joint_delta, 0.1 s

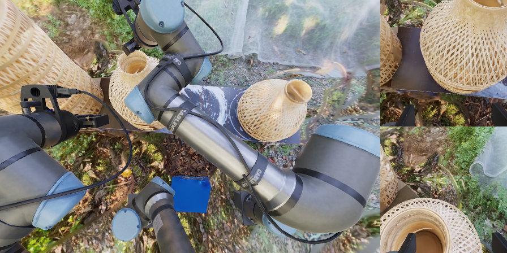R joints -39 -114 -63 -53 82 6, 645 217 449, 53 40 -75, 64 -76 5, 87. L joints -46 -53 -111 -85 73 40, 371 361 428, 48 2 -88, 1 -100 -2, 87. Camera 204 55 890, 27 -1 -96, -2 -100 1

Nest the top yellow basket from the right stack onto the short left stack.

R500500500500500500501
